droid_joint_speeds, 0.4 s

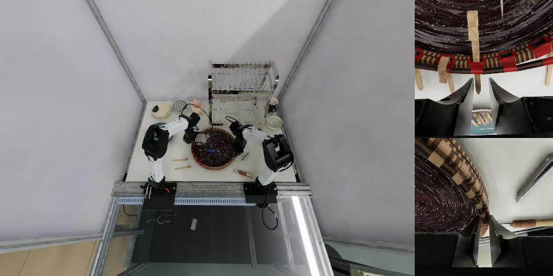R joints 26 97 59 -52 0 52, 218 -170 46, -1 0 -100, -44 -90 0, 14. L joints -29 114 81 -57 7 77, 319 148 48, -5 -11 -99, -96 27 2, 23. Camera -190 -4 979, 50 2 -87, 1 -100 -2

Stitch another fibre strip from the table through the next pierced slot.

[0.00, 0.00, -0.01, 0.01, -0.01, -0.01, 1.00, 0.08, -0.03, -0.04, 0.06, 0.08, -0.07, 1.00]
